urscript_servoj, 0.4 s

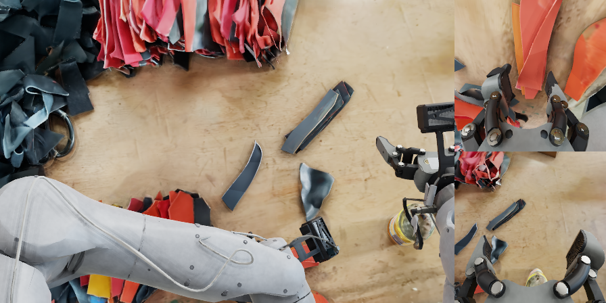R joints -88 -80 92 -125 -76 -3 63, 462 -237 205, 81 14 -57, 16 -99 -2, 121. L joints 14 -81 22 -99 20 36 -63, 253 -16 31, 12 -2 -99, -88 -47 -10, 50. Camera 191 50 1025, 27 1 -96, 4 -100 0
servoj([-1.5435, -1.3984, 1.6140, -2.1890, -1.3344, -0.0594, 1.0988]) # right
rq_move(0) # right
servoj([0.2434, -1.4180, 0.3888, -1.7274, 0.3429, 0.6342, -1.1027]) # left
rq_move(150) # left

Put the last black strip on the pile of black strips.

servoj([0.2451, -1.4231, 0.3898, -1.7197, 0.3463, 0.6445, -1.1019]) # left
rq_move(145) # left
